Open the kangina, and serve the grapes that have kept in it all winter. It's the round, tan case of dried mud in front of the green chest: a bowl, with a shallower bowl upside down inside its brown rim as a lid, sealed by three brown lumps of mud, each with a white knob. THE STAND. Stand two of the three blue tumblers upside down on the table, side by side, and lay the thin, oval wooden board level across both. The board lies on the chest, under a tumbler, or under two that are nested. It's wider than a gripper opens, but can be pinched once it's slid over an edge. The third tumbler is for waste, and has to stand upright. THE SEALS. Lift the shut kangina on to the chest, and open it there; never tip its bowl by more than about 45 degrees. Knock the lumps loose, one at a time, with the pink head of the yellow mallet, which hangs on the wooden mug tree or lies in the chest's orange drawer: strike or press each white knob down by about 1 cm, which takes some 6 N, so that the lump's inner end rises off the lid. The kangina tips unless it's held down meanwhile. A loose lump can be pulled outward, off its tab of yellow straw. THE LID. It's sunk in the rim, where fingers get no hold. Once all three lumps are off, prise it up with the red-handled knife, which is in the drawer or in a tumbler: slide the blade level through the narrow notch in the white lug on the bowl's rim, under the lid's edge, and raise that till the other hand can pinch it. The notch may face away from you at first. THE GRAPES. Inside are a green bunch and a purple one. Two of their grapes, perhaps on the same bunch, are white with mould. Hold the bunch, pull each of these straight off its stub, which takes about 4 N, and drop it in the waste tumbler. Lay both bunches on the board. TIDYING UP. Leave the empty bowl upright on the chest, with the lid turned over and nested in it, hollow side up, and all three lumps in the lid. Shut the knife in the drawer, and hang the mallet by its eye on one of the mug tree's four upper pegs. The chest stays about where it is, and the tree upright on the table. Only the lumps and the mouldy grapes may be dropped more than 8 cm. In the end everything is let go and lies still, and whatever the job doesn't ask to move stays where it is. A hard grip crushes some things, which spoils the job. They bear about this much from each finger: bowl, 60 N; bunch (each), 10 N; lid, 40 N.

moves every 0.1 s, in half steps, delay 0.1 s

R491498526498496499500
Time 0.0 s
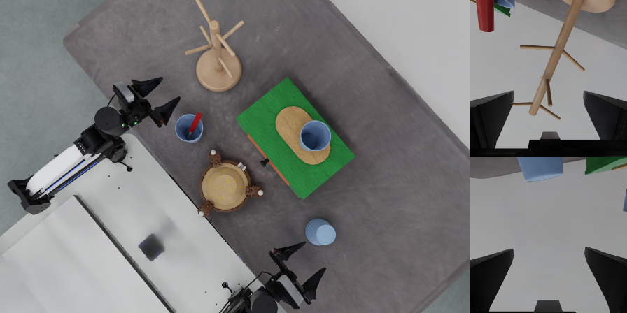C583 R553773220577505563438483577088 L455775332578508561440536571088

R480496551497494495500
R481494562497496492500
R486490562499500492500
R488486566499500492500
R491488569501498493500
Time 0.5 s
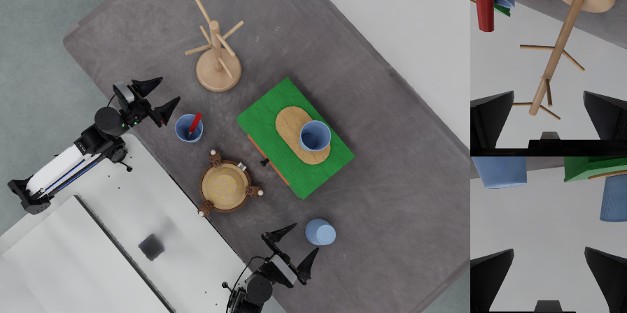C583 R547775236572507569432489573088 L455775332578508561440536571088

R494490569504498493500
R494488571505498491500
R498486546505498494500
R502488547507498495500
R502498562503498497500
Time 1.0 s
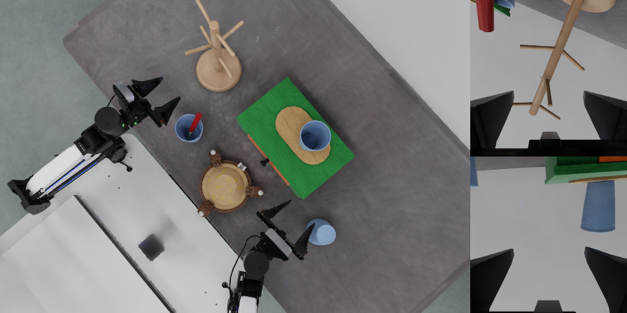C583 R545775250570504571429493570088 L455775332578508561440536571088

R500504574501496496500
R501496545
R502498547503498497500
R505506562501496496500
R506512576498496496500
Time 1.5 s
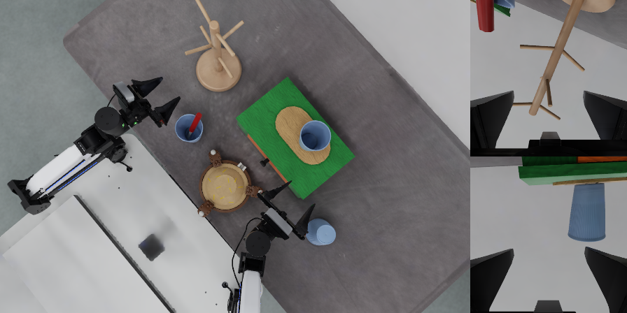C583 R546778264569504572428495569088 L455775332578508561440536571088

R504504548
R505504546503496497500
R506514561500496497500
R507518569498494496500
R505510544
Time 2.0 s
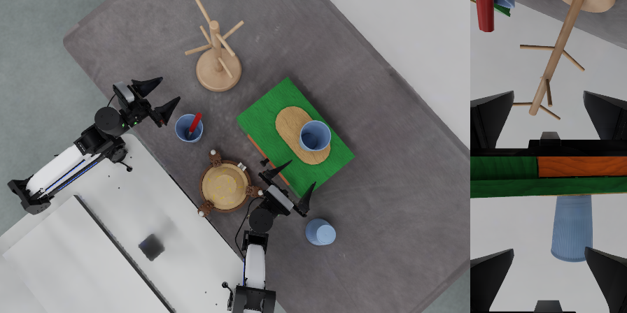C583 R547781277567504574426498567088 L455775332578508561440536571088

R504506535
R504508538
R504512538498498499500
R504510530
R502510523
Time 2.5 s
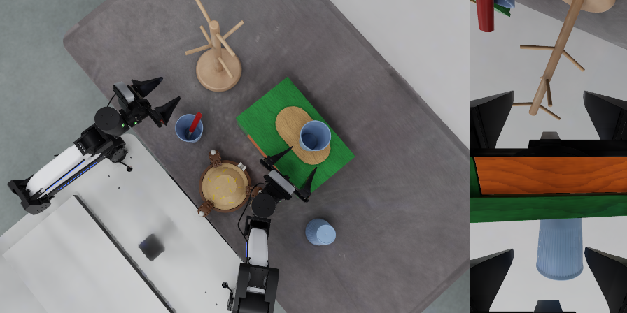C583 R548782286565503576424500565088 L455775332578508561440536571088

R501508520
R503508518498498499500
R504508517
R501510517
R501508517
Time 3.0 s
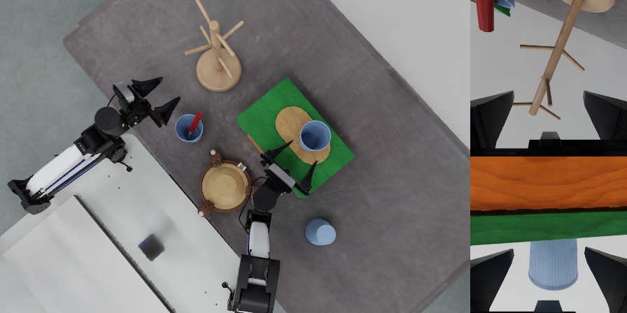C583 R548783291565503576424501565088 L455775332578508561440536571088

R503508515
R503508508
R502508504
R500506503
R500506503
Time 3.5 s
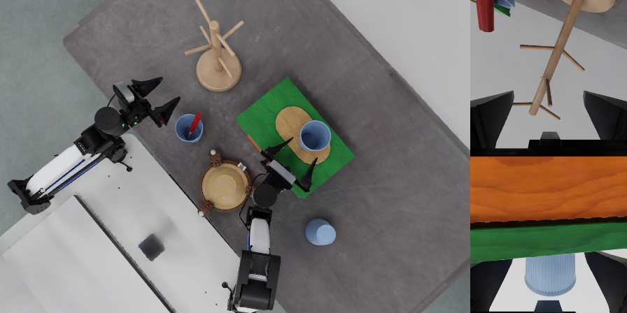C583 R549784293565503576424501565088 L455775332578508561440536571088

R500506503
R500506503
hold
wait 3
R511504512
R520506523
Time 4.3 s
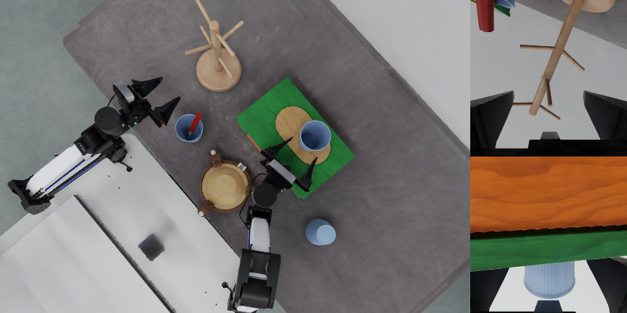C583 R549784293564503576424501564088 L455775332578508561440536571088

R516506519
R513506516
R514508517
R514510517
R512510513
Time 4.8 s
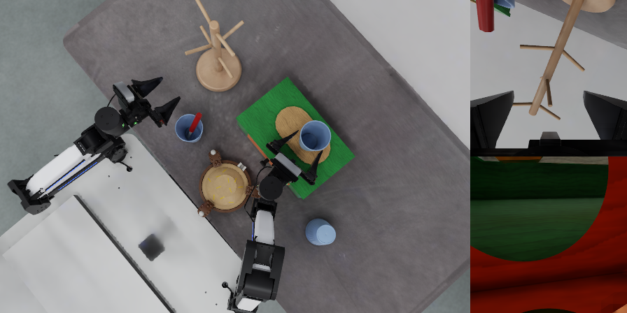C583 R553785298565502576424500565088 L455775332578508561440536571088

R506506508
R505506507
R508506509
R509508511
R509508511
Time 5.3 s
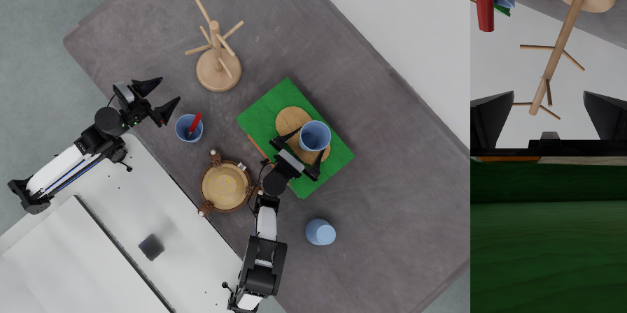C583 R555786300564502576424500564088 L455775332578508561440536571088

R505508507
R502506501
R500504500
R500504500
R500504500
hold
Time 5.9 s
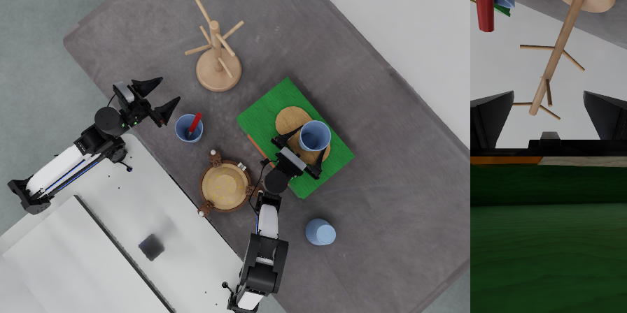C583 R556786302564503576424500564088 L455775332578508561440536571088

hold
hold
hold
hold
R500500500498498499465 L513478490499506504463
R500500500498500499465 L526456482497512510463
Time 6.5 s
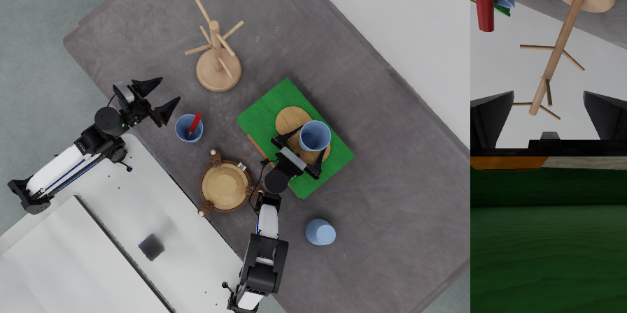C583 R556787302564503577423501564081 L455775332579509561441536572081

R500500500500500500478 L540442479500516513477
R501500498500500500489 L547448480500516516495
R500500500500500500489 L532470488501510511500
R498500499500500500489 L538478490499508510500
L554482489498512514500
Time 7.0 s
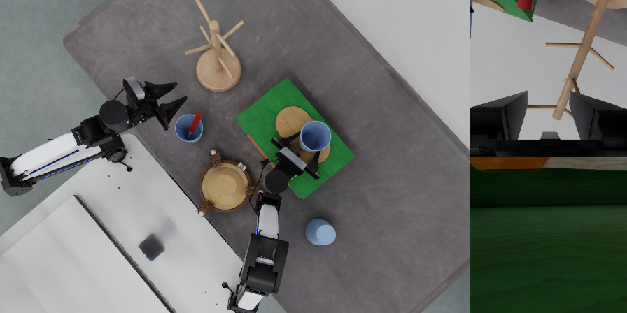C583 R556787302564503577423501564064 L464765327585518550447533578051

R500478500 L570484486498516514500
R500456500 L573492489500516513500
R500452500 L556496493501512508500
R501464498502500501490 L558498491501514508500
R503472497502500504490 L567498489499516510500
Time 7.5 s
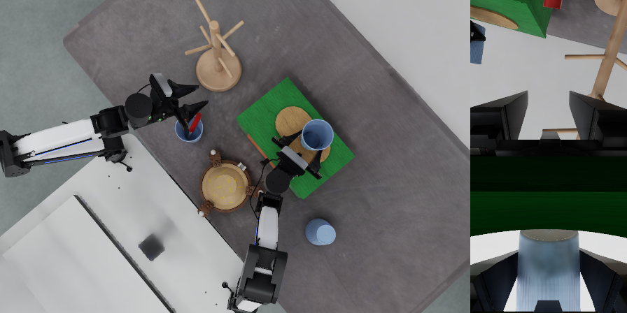C583 R556780301564503577423501564064 L479765325586530540452528583051

R503466497503500505490 L576502489499518510500
R503476500 L548498494500510506500
R503486497505502507490 L548500494500510506500
R505490494505502510490 L563504491499514507500
R507484492508502512490 L574510490498516511500
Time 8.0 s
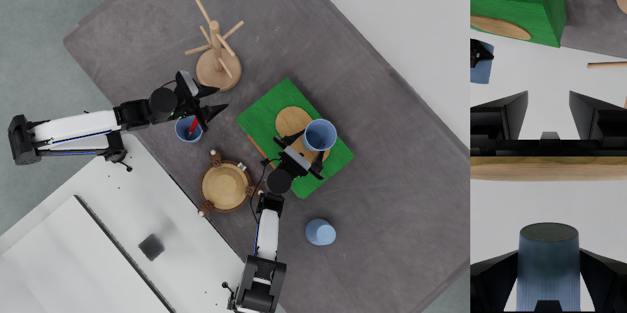C583 R556775300564505576424498565064 L493767323587539530458526587051

R504488495505500510490 L549502492500512506500
R507486492507502514490 L548508494500510506500
R510480488511502520490 L561516494499512507500
R514474483514504523490 L573520492498516509500
R509484489510502516490 L546508495500510506500
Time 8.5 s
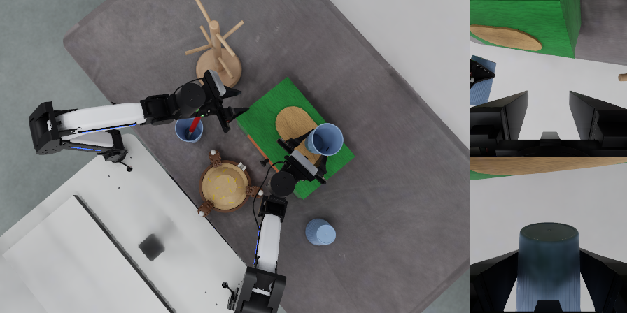C583 R559771297566508575427484566064 L509771322586547520465525590051

R506486490510502516490 L546512495500510506500
R510482485511502520490 L559522496499512507500
R513474482515502526490 L571534495498514511500
R509482489511502518490 L544520495499510507500
R509488489510502519490 L542522497500508506500
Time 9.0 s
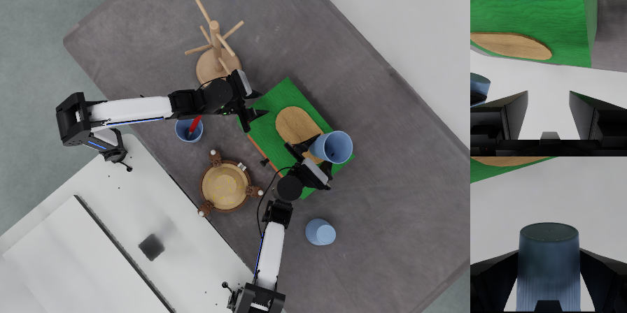C583 R562768293566512574432468566064 L521776321584553512471524593051

R510486485512504523490 L555532497499510507500
R514478481515504526490 L564542497498512509500
R517480477516504530490 L562542498499510507500
R519484474518504534490 L564544500499510507500
R512490484513504525490 L543532500500508506500
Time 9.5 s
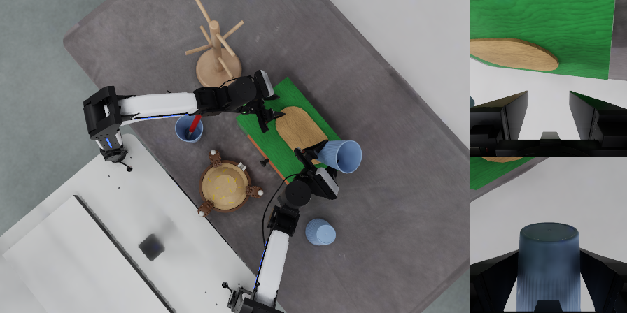C583 R565765288565519574442449564064 L535785321582557506476524594051

R512492484513504527490 L530526499499506504500
R517494477517504533490 L531522501499506504500
R523494470520506538490 L523520498
R520498470521506540490 L507514498
R519502472521506540490 L503506500
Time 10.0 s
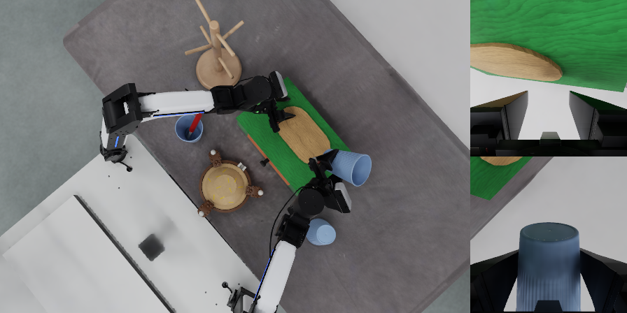C583 R569765283562526574459431559064 L540789321580559503478524594051

R519504472521506540490 L504504498
R519506472521506540490 L503504500
R519508472521504540490 L503506500
R518508470521504540490 L503506500
R518508470519506540490
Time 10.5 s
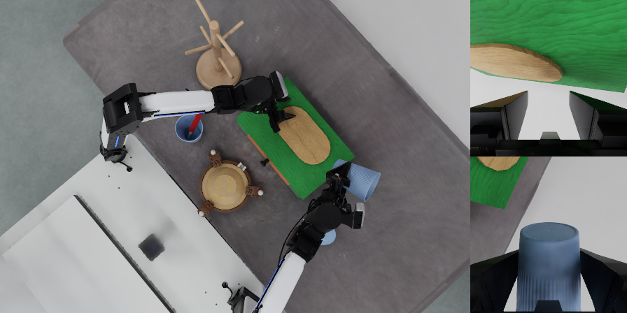C583 R574766275557533575488413548064 L540789321580560503479524595051

R516508472519506540490
R518506473520506538490
R519502472523504538490
R519502472523504538490
R518502473521504540490
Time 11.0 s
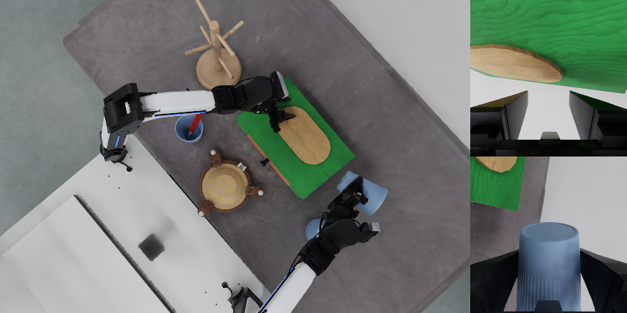C583 R579769267550539577519408534064 L541789321580560503479524595051

R518504473520504538490
R518504473520504538490
R519502474520506538490
R519500474520506538490
R521500473520504538490
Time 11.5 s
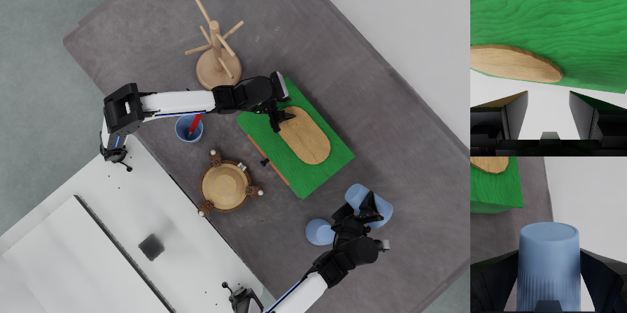C583 R585772259541542581552416517064 L541789321580560503479524595051

R521500473521504537490
R518502473521504537490
R518504473521504537490
R519508474521504540490
R521512473521504540490
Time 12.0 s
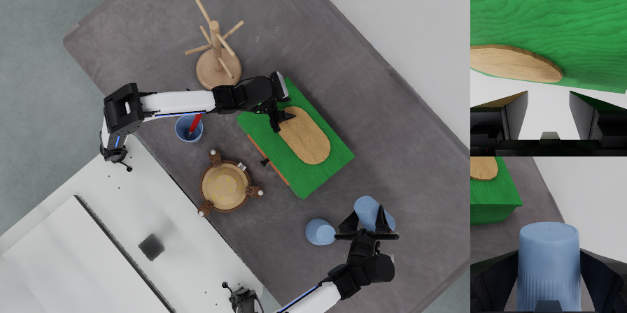C583 R590774252533541585574433504064 L541789321580560503479524595051

R521516473520504538490
R521520473521506537490
R519524474521504537490
R519532474521504537490
R519538472521504537490
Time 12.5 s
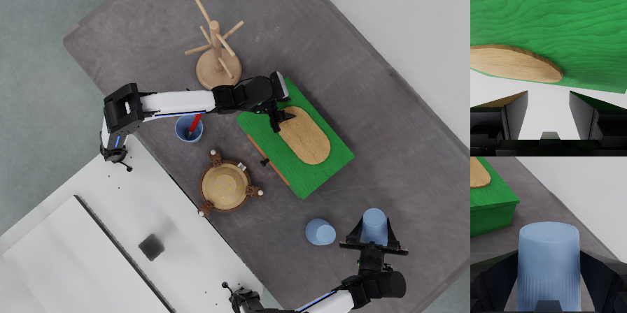C583 R596782243525536590592462490064 L541789321580560503479524595051

R518538473520504535490
R514532478516502530490
R510524485514502523490
R508518488513502519490
R506514490511500515490
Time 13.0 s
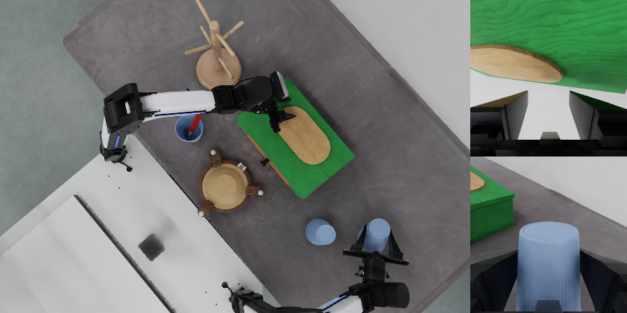C583 R599790238521531593597484483064 L541789321580560503479524595051

R505514491508500515490
R504510493508500512490
R503504497506500508490
R503504497505500507490
R503508497506498508490
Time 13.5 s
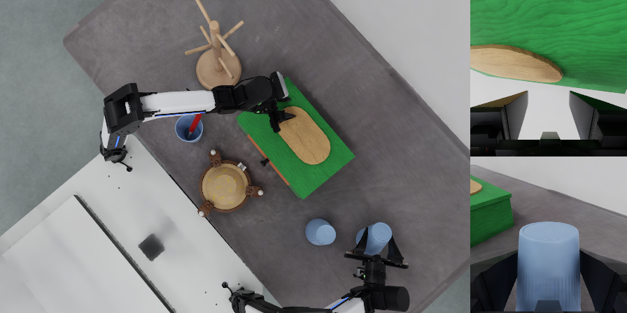C583 R601793236520529594598494481064 L541789321580560503479524595051

R505510494506498511490
R504504495505500507490
hold
hold
R496500502
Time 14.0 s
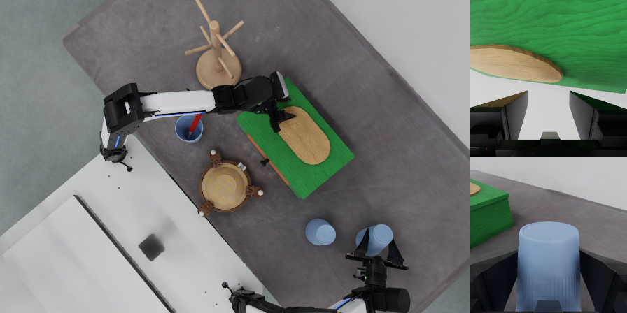C583 R602795235520527594598499480064 L541789321580560503479524595051

R496500502
hold
hold
hold
hold
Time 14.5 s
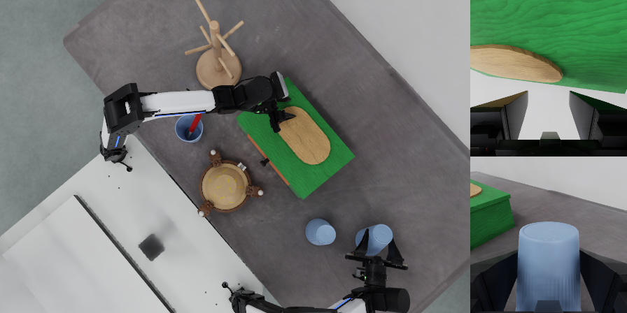C583 R602794235519527594598500480064 L541789321580560503479524595051

R499514502 L501514496
R497526500 L502528494
R497534500 L503530487
R497532500 L504522483
R500520500 L510508469
R503506500 L514506462
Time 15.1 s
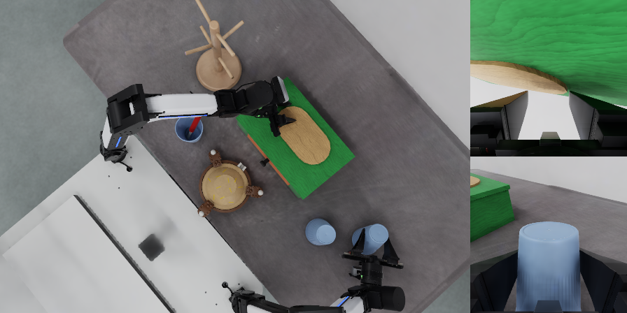C583 R601801235519527595598500480064 L542793318580560502480524595051

L516504453
L519504448
L520502449
L518502452
L510502469
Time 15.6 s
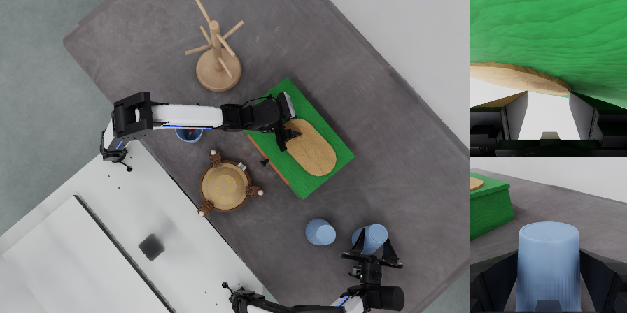C583 R601801235519527595598500481064 L546794308580559503480523595051

L508502475
L508502475
L509504471
L508504475
L506504481
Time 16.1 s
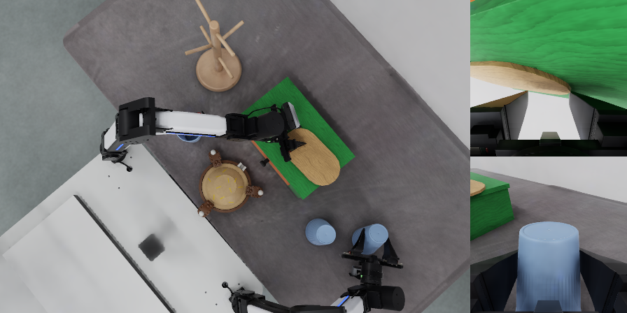C583 R601801235519527594598500480064 L549794301580559502480524595051

L504502483
L504502483
L504502483
L504504483
L503504487
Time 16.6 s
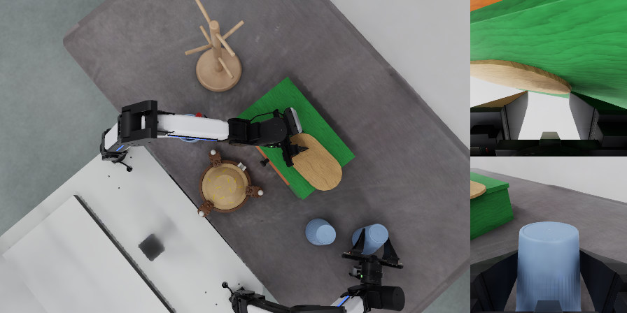C583 R601801235519527594598500480064 L550793298580559502480524595051

L501504493
L500504497
L500502497
hold
hold
hold
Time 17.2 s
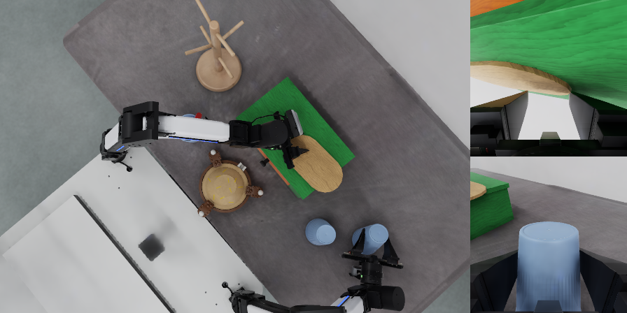C583 R601801235519527594598500480064 L551794297580560502479524595051

hold
R500500500502498501525 L499480504
R500500500502498501525 L497460510
R497500500500498500517 L487456515
R496500502 L480462517
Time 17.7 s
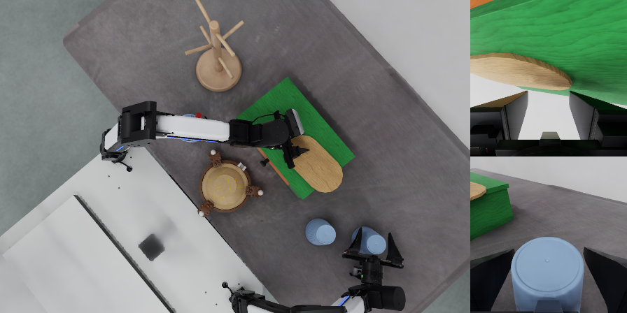C583 R601801235519527595598500481086 L550791297580560502479524595051

R495476493 L458476522497498497500
R496452486 L438488526496498499500
R497444482 L431486528494498498500
R494452479 L431482528494498498500
R493458478 L431482528494498498500
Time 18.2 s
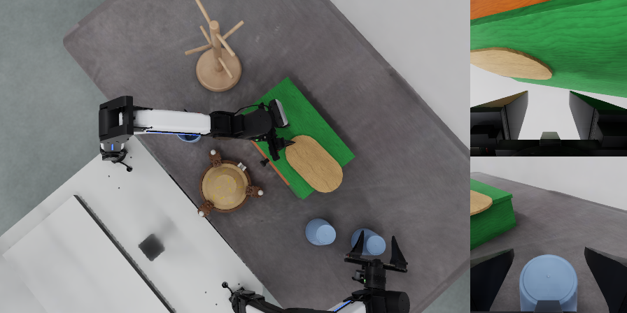C583 R601793232518527595598500481087 L538786302580560502478526594051

R496472486 L455486519
R494480489 L453488518494498498500
R492480488 L439490522494498498500
R492472485499500502500 L428486525494498498500
R494480489 L450488521
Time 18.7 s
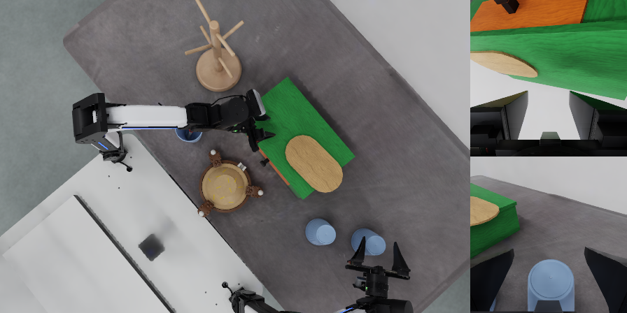C583 R600786229518527594598501481087 L522783308580560501475531592051

R488488492496500502500 L449490517496498499500
R484490494493500502500 L438492520494498500500
R481488494490500499500 L428488525494498500500
R488494495492500501500 L449492517
R477492493487502502500 L449494514496500499500
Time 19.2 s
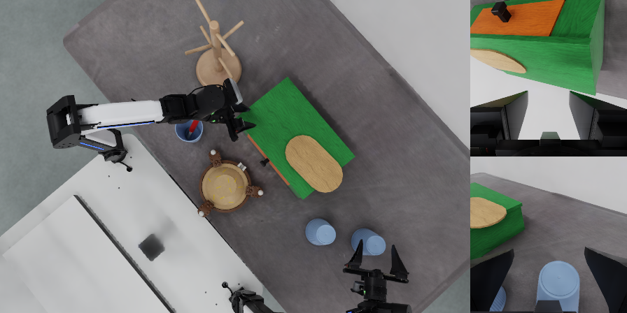C583 R596783228517531594598501482087 L510781313580560501473535590051

R465488491482502503500 L436492519
R455486491478500504500 L425488525496498499500
R470496492483500504500 L451492514
R458494493478500504500 L450496512497500500500
R444488491469500505500 L437494517496500499500
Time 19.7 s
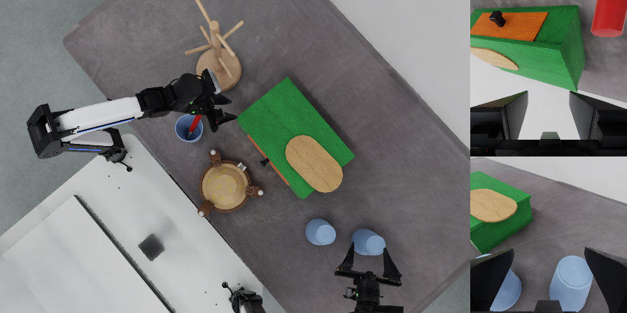C583 R589780226517543589598500481087 L497779318581559501471538588051

R451488492475500505500 L446492517
R453496494471502506500 L458494509497502500500
R446500496462502507500 L458496509
R443502499458502509500 L469496505
R449512501457502510500 L486500498
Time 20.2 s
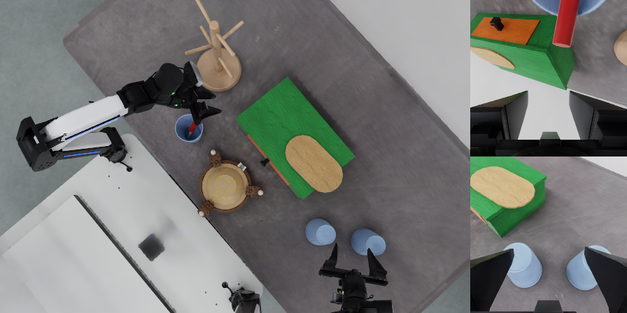C583 R575777226515565574598498483087 L486778322580559500469541586051

R456524505457502510500 L495500496
R462528507457504510500 L497500497
R474534509458506509500 L497498497
R484534510462506507500 L497498497
R492528506470504504500
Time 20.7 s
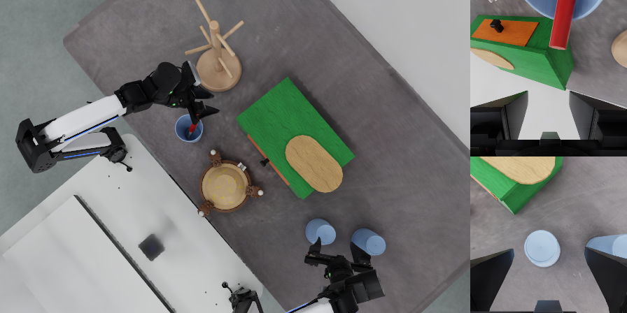C583 R567782230509584553599499484087 L486778322580559500470541586051

R495524503476504503500
R496520502482504503500
R496516502483504501500
R497514500486504501500
R500508497489504501500
